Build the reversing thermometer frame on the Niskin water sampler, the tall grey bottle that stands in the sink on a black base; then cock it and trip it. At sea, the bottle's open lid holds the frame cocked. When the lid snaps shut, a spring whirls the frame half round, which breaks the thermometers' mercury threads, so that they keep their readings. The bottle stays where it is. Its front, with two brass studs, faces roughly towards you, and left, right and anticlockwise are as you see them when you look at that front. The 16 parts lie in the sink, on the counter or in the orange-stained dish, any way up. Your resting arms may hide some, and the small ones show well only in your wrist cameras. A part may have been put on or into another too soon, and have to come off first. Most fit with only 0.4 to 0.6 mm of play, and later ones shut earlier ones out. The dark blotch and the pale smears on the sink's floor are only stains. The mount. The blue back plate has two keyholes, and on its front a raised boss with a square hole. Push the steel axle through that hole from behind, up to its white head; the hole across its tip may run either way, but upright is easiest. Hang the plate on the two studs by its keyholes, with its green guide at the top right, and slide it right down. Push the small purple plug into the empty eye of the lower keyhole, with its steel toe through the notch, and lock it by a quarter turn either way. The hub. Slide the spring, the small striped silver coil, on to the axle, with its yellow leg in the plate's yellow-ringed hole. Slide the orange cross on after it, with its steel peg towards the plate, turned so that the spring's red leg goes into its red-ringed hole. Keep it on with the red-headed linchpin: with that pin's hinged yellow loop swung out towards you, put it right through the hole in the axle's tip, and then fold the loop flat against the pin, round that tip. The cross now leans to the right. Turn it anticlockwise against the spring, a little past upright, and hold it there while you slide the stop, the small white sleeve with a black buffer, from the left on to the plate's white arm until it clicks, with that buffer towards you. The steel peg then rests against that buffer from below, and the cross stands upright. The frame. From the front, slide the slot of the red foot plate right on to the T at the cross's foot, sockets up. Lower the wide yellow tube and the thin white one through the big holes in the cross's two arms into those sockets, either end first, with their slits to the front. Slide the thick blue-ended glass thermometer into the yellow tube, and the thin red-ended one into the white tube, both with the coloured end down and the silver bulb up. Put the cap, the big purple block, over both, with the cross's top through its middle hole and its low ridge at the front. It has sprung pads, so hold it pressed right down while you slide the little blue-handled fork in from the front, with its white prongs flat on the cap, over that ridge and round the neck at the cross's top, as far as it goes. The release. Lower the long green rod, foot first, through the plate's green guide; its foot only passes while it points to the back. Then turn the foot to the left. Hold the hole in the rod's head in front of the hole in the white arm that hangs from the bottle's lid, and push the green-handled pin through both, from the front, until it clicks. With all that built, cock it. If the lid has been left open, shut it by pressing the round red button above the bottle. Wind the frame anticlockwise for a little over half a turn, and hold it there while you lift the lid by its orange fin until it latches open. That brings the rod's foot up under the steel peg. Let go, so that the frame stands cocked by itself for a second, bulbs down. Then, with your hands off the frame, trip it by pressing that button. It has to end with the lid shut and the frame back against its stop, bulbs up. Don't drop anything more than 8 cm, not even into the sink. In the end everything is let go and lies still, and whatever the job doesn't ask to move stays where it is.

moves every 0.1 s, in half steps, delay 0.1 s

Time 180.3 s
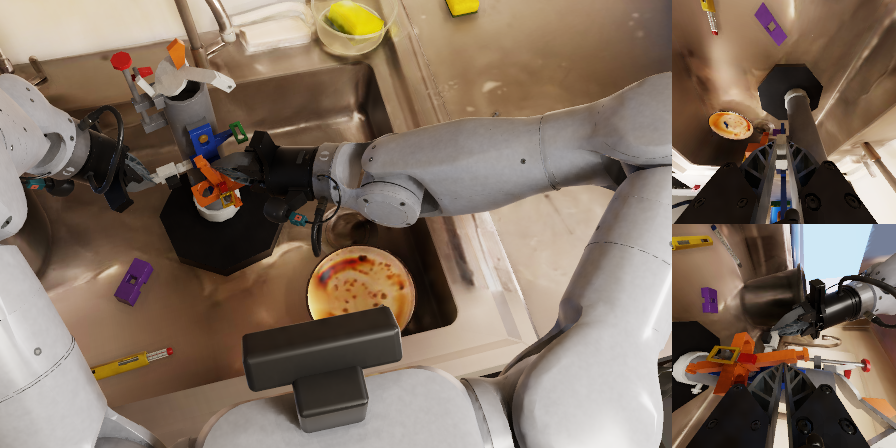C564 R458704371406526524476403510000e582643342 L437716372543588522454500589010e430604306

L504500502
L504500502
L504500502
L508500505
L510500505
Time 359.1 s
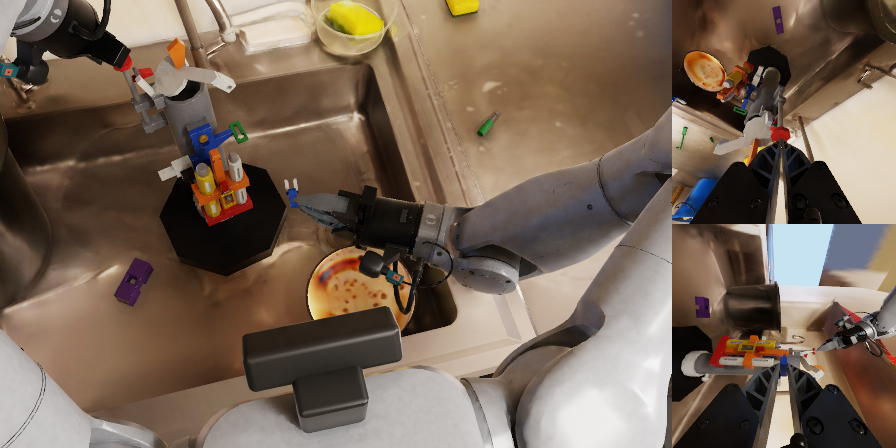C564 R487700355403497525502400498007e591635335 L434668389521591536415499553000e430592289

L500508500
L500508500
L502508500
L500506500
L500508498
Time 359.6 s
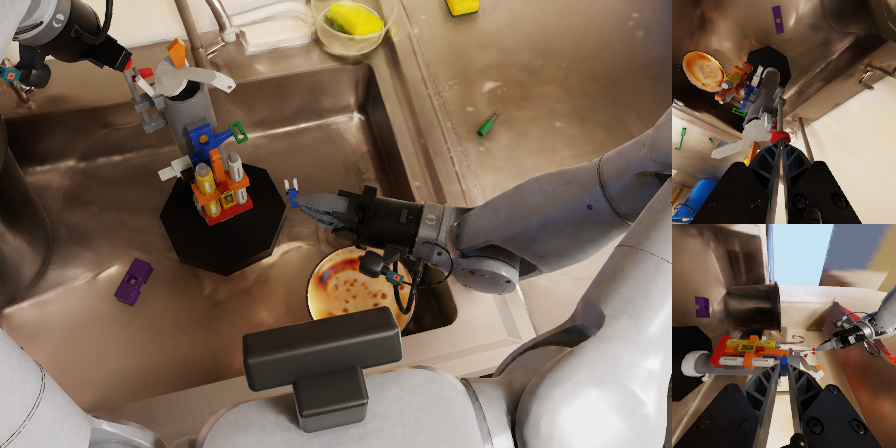C564 R487700355403497525502400498007e591635335 L434670389521591536415499553000e430592289

L500508500
L502508500
L502508500
L500508498
L500506498
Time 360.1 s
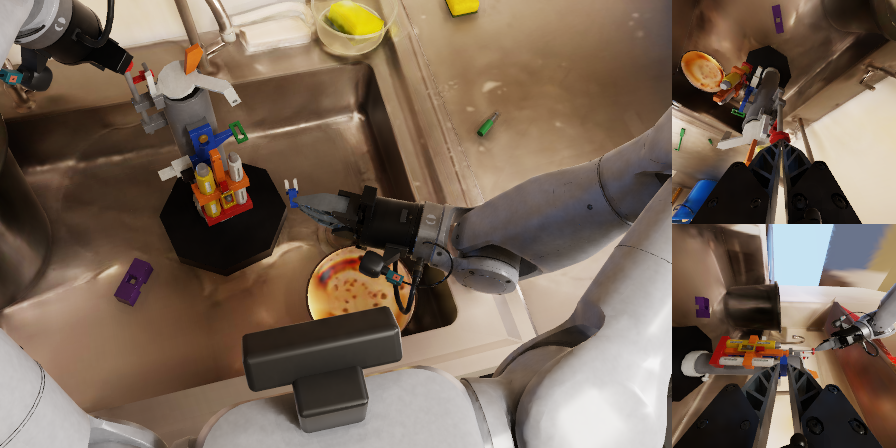C564 R487700355403497525502400498007e591635335 L434671389521591536415499553000e429592289

hold
hold
hold
hold
hold
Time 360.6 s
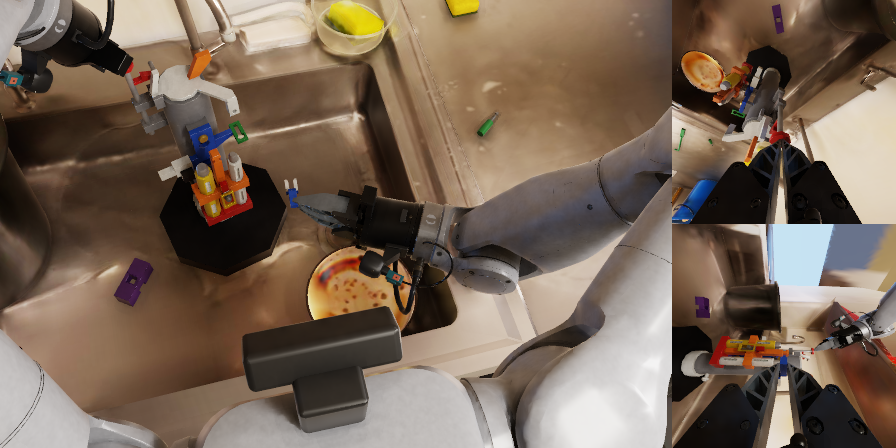C564 R487700355403497525502400498007e591635335 L434672389522591536415499553000e429592289

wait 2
L502488500
L502476500
L500456502502500500540
L500444502502500502540
L500460504502500502540
L500482504502500502540
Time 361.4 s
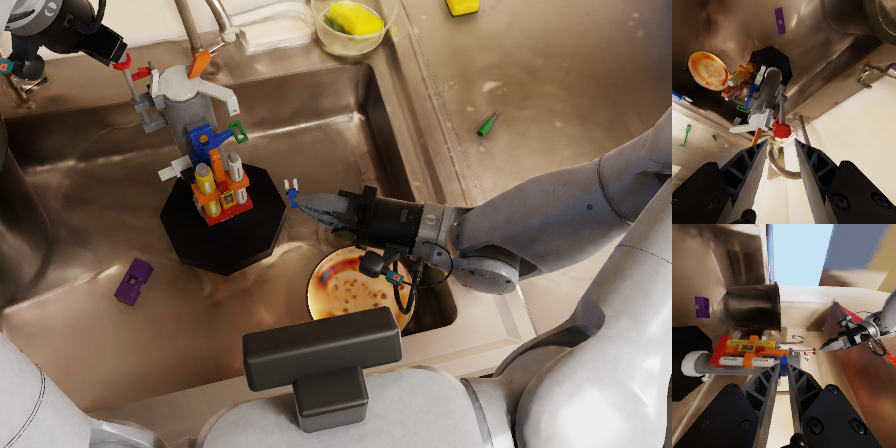C564 R487700355403497525502400498007e591635335 L435664389522591536415500553044e430591288

L500494502500500500538
L500496502500500500522
L498496502500500502507
hold
L500496500
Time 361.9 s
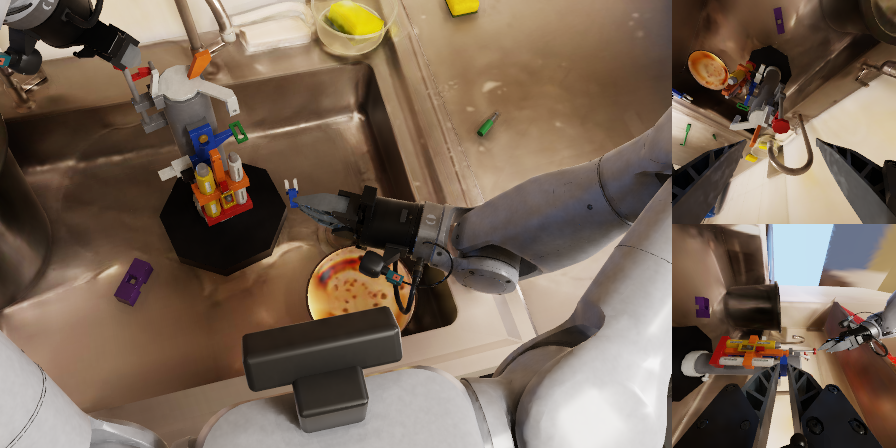C564 R487700355403497525502400498007e591635335 L434663389522591535415499553081e430591288

hold
L500496500
L500496502
L500496502
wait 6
L500502498502498498500e496500496
L496512496505494492500e491498489
L493524491505486484500e484498481
L483534485506478480500e478498474
L480542478508470477500e473496466
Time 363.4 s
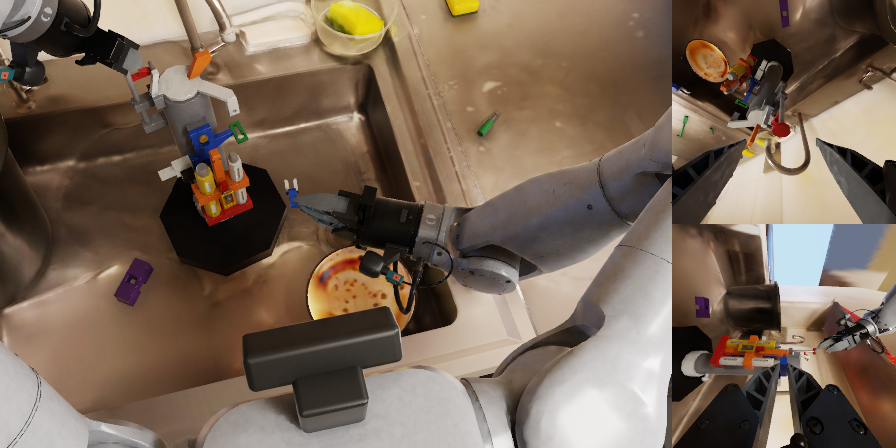C564 R487700355403497525502400498007e591635335 L433668387526586543409507542081e427590284

L477550470506462474500e471496459
L473556462502456474500e469498459
L472558455500454474500e471500459
L472560449498454476500e473502462
L476556448494458481500e477502466
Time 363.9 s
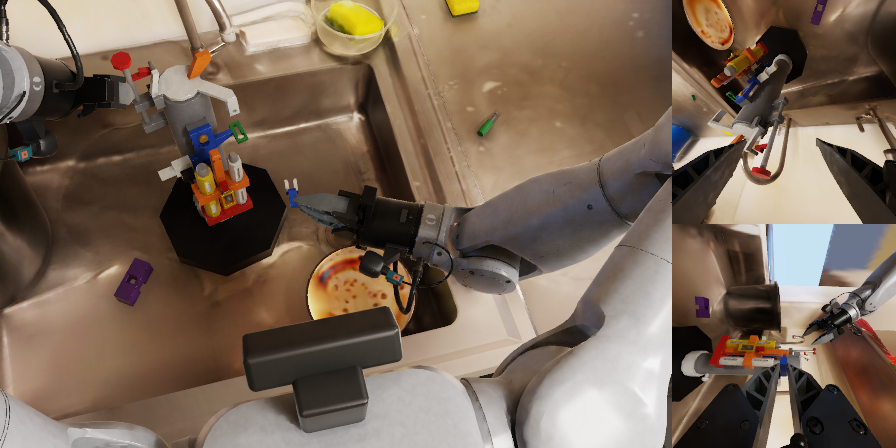C564 R487700355403497525502400498007e591635335 L426681379525580555404525507081e422590276

L484546454493468485500e482504474
L492528471497482492500e487502485
L497512486498492496500e495502494
hold
hold
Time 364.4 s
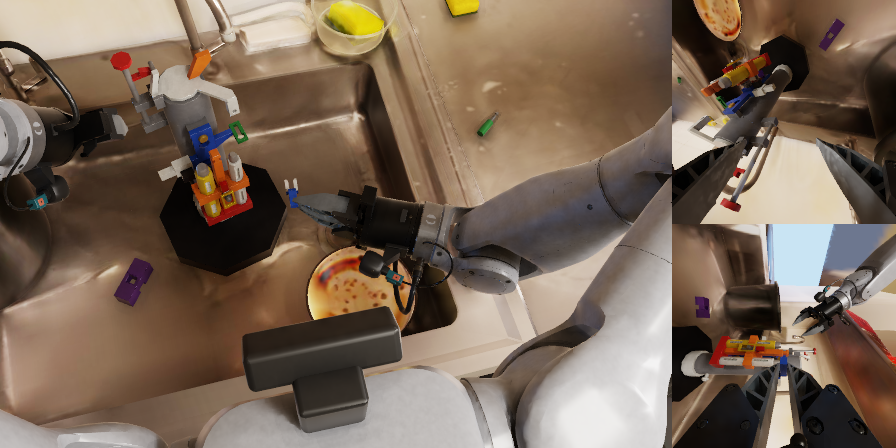C564 R487700355403497525502400498007e591635335 L424687373522580556406532491081e419591273

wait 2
L496506504498496500500e497502506
L489522515496490498500e496508522
L479544528494482497500e492518545
L469572533488472497500e489530563
L465596531482464494500e485542577
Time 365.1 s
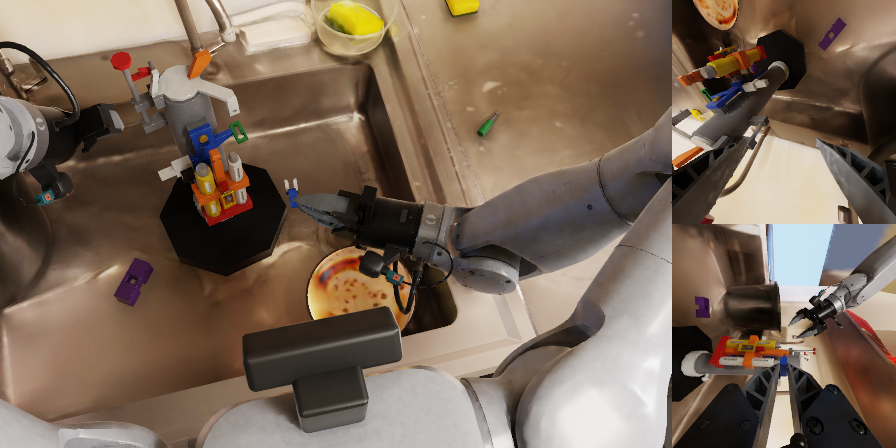C564 R487700355403497525502400498007e591635335 L420695378515582555409533476081e417595280

L464620523478458494500e485556585
L465640507472452494500e486568589
L473656486466450493500e486580587
L481664462462450493500e487590581
L495664441461452491500e490594571
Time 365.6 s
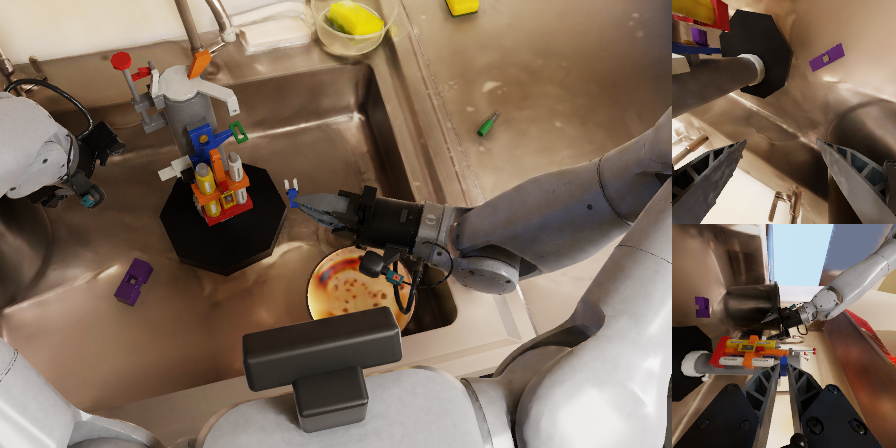C564 R487700355403497525502400498007e591635335 L410730377499594535432526431081e414611300

L507654424459456490500e493594560
L515634417461460491500e494588546
L521610423464466493500e497576534
L521580438472476494500e498560524
L517548463484486497500e499536512
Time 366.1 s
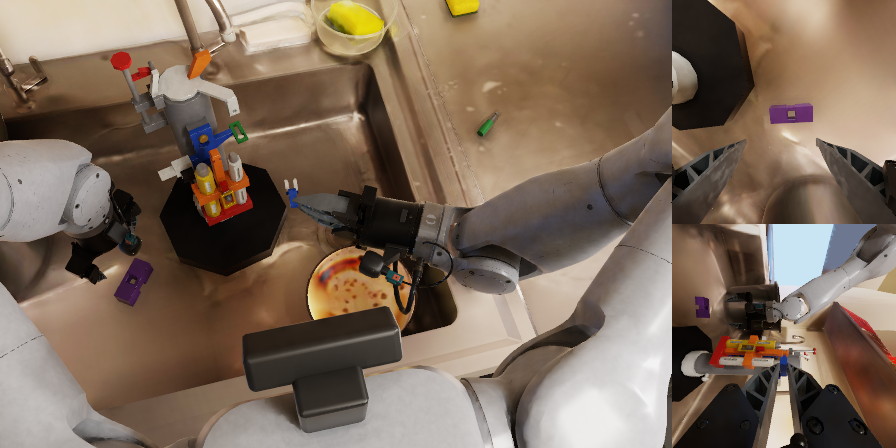C564 R487700355403497525502400498007e591635335 L413760358500600503462503407081e412630311

L507518487494496499500e499516506
L504504500
hold
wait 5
L500512500
L500524500
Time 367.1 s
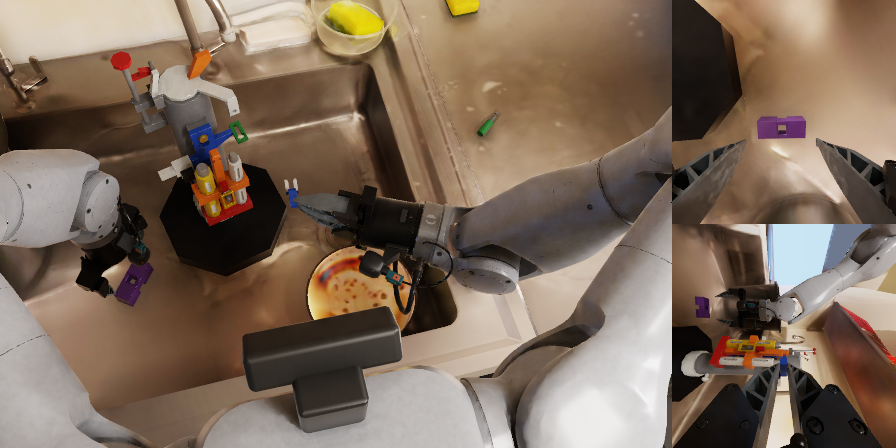C564 R487700355403497525502400498007e591635335 L414763356500600500464500407081e412634312

L502530500
L502530502
L502518502
L500518500
L500524502
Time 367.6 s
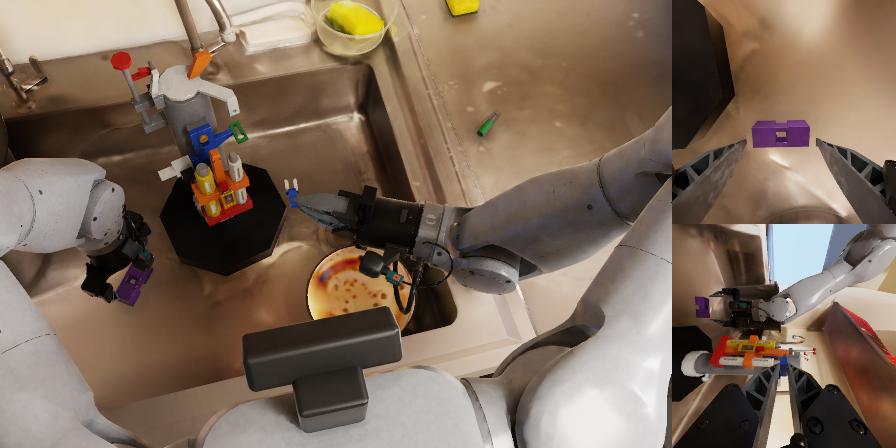C564 R487700355403497525502400498007e591635335 L414770356500600500464500407081e413640314

L500530500
L502524500
L502518500
L502512502
L500508502
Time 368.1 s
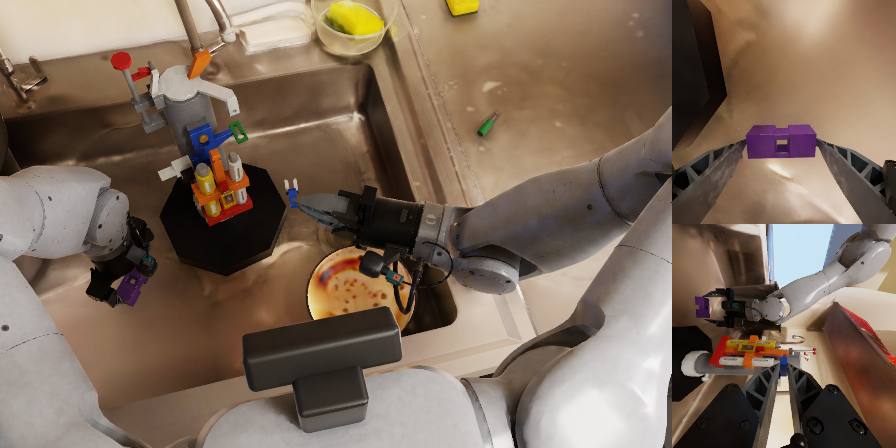C564 R487700355403497525502400498007e591635335 L414775356500600500464500407081e414643315

L500504502502500500460
L502502500502500500460
L500500498500500500460
L500500500500500500460
L500500500500500500460
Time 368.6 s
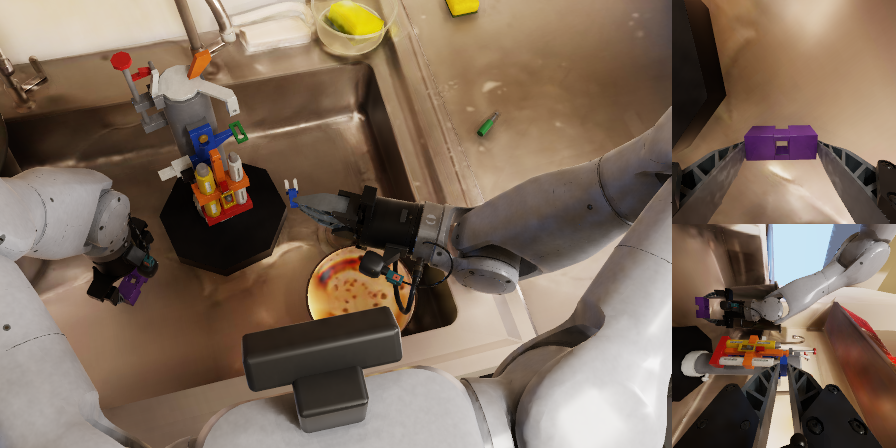C564 R487700355403497525502400498007e591635335 L414775356500600501464500407073e414642315

L500486500
L500472500
L500452500
L496440500
L496460502
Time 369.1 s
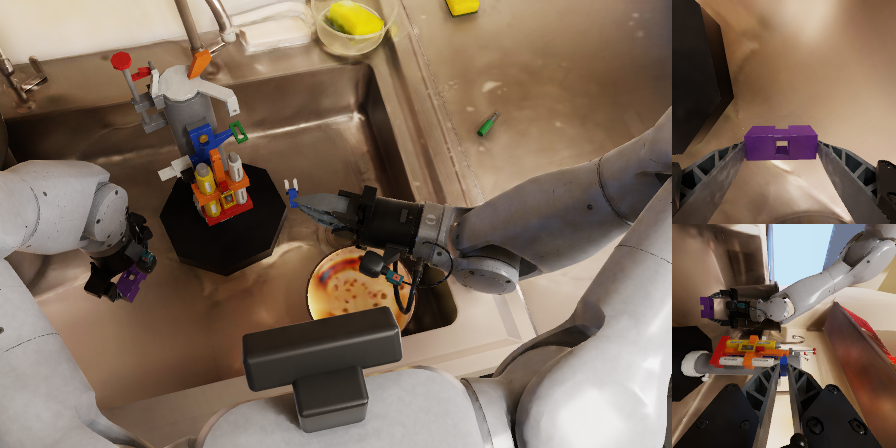C564 R487700355403497525502400498007e591635335 L415767356500600500463500407073e413639314

L496486502
L498500496
hold
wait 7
L510466495500502498490
L521434490
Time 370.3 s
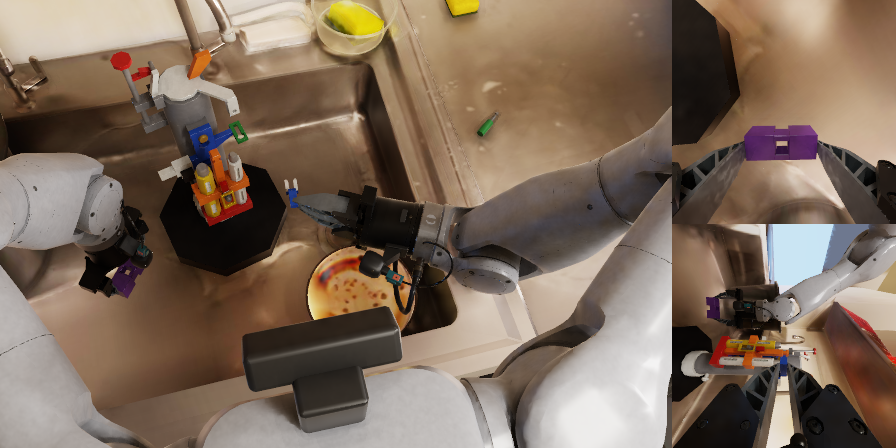C564 R487700355403497525502400498007e591635335 L415763355500600500463500407073e413632311

L529408494502506496490
L535400493502508496490
L537396495502510496490
L539396495500510496490
L540396497501512494490
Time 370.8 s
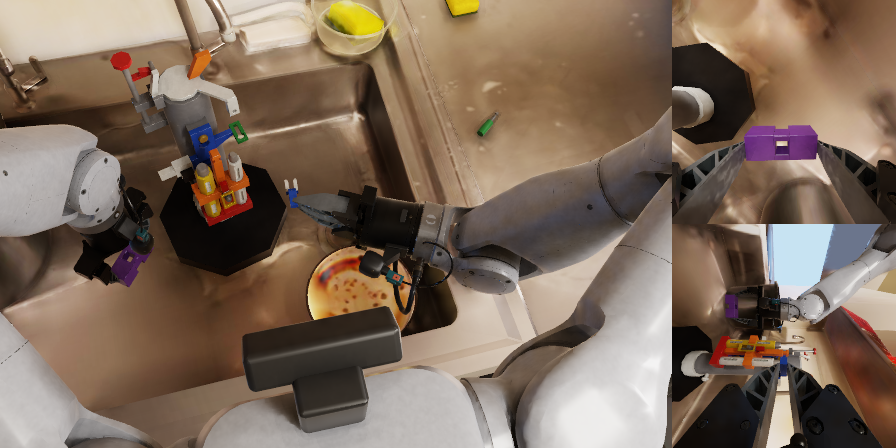C564 R487700355403497525502400498007e591635335 L423739353503600500458501409073e412616302

L542396502503512494490
L542398502504512496490
L544398502504514498490
L546398504502516498490
L545398508502518498490
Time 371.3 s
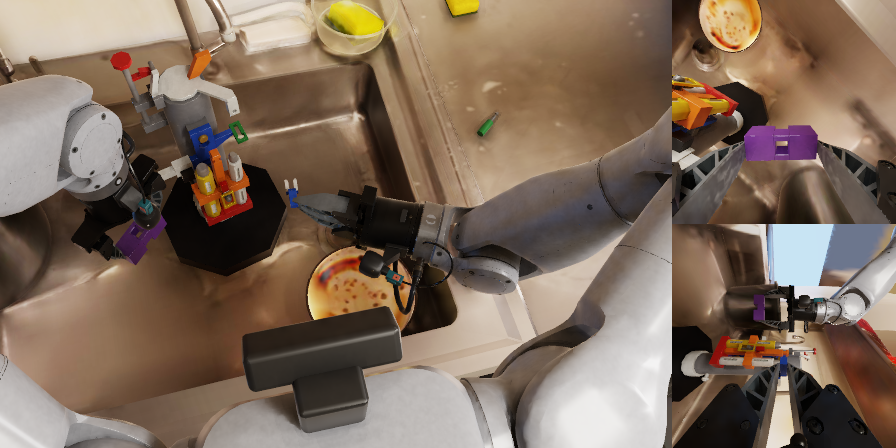C564 R487700355403497525502400498007e591635335 L434714352507600500448503415073e415603292

L549400510502520498490
L551402514504522500490
L554404525504526502490
L558408529504528504490
L544442530504522504490
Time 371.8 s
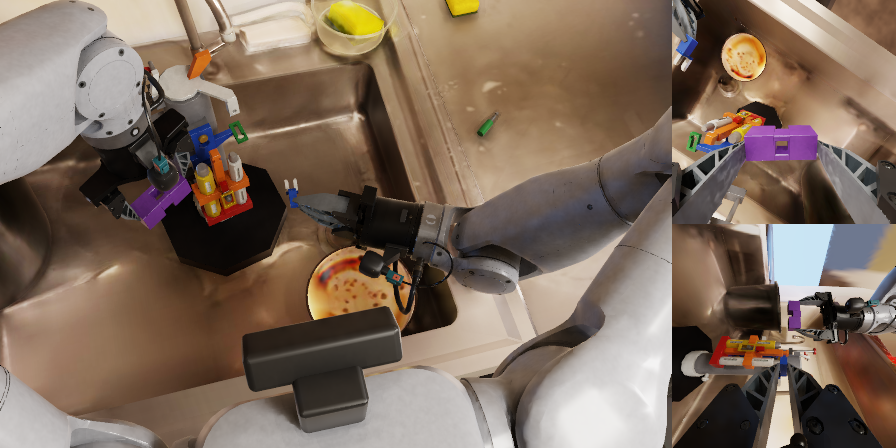C564 R487700355403497525502400498007e591635335 L447690355507600499432504427073e421595287

L528472524504516504490
L521486518502514504490
L523486518502514504490
L520488520502514504490
L519490518502512504490
